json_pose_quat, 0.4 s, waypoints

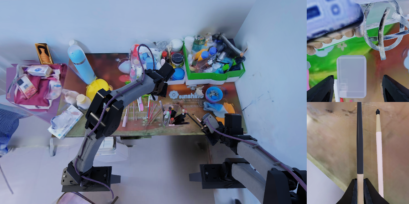R 201 -248 16, 42 38 -82, 65 -76 -2, 7. L 410 -13 50, 33 -3 -94, -18 -98 -3, 53. Camera -23 13 854, 42 -1 -91, -2 -100 0
{"right": {"position": [0.201, -0.248, 0.016], "rotation": [0.111, -0.897, -0.325, -0.277], "gripper": 0.007}, "left": {"position": [0.410, -0.013, 0.050], "rotation": [0.001, 0.981, -0.091, 0.169], "gripper": 0.053}}

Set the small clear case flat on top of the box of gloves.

{"right": {"position": [0.203, -0.250, 0.017], "rotation": [0.103, -0.899, -0.318, -0.281], "gripper": 0.000}, "left": {"position": [0.414, -0.005, 0.042], "rotation": [-0.023, 0.979, -0.088, 0.181], "gripper": 0.055}}
